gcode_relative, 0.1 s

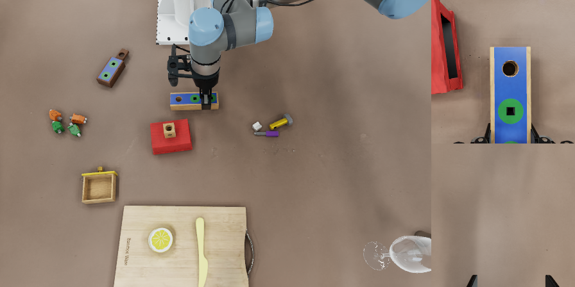R 393 -809 213, -6 -12 -99, 13 -99 11, 88. L 369 30 31, 0 1 -100, -100 1 0, 49. Camera 848 10 803, -39 5 -92, 5 100 4

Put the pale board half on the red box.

T2 G91 G1 X0.0 Y0.0 Z0.0 A0.0 B0.0 C0.2 S8.6
